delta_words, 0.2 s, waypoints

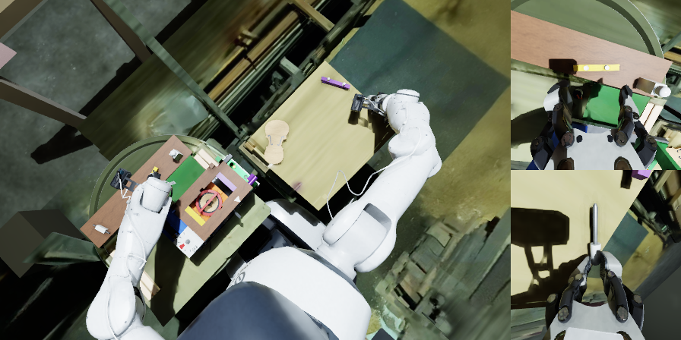R 519 1099 416, -6 92 39, 18 -38 91, 16. L -409 1001 52, -42 88 21, 45 0 89, 84. Camera 1132, 0 99 10, 100 0 0

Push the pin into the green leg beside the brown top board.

R left 7 up 34 near 3 tipnear 1 ccw 2 tipright 1 close 16 L tipaway 0 open 1
